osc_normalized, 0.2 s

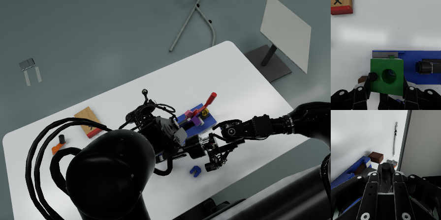R 312 103 87, 21 89 -40, -4 42 91, 18. L 378 111 126, 30 3 -95, 10 -99 0, 49. Camera 136 167 847, 40 -20 -89, -45 -89 0

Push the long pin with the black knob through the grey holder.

[0.014, 0.004, 0.003, 0.000, 0.000, 0.000, 1.00, 0.000, 0.000, 0.000, 0.000, 0.000, 0.000, 0.84]
